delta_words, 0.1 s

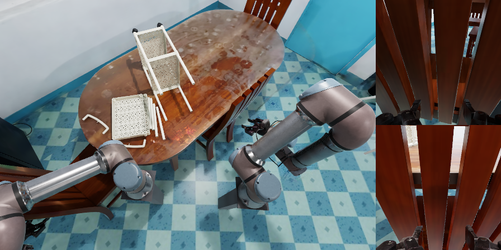R 410 1061 573, -59 50 63, 73 1 68, 64. L -815 1167 15, 33 55 77, 92 -2 -38, 63. Camera 1021, 1 89 46, 100 -2 0

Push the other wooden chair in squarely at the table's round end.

R right 0 close 1 L left 50 up 42 away 51 cw 7 tipleft 1 close 1
